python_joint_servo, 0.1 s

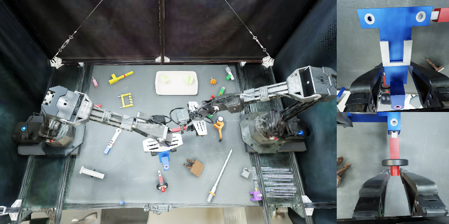R joints -7 -5 43 20 26 -33, 8 -103 86, -9 46 -88, 98 20 0, 16. L joints -11 29 -10 0 71 -113, -100 -1 83, 0 -1 -100, 19 -98 1, 44. Camera -319 -5 974, 41 -2 -91, -2 -100 2
right.servo_j([-0.119, -0.094, 0.747, 0.344, 0.449, -0.574])
right.gripper.move(0.016)
left.servo_j([-0.190, 0.501, -0.177, 0.003, 1.241, -1.966])
left.gripper.move(0.044)

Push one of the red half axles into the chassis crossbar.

right.servo_j([-0.110, -0.081, 0.728, 0.338, 0.452, -0.562])
right.gripper.move(0.000)
left.gripper.move(0.000)
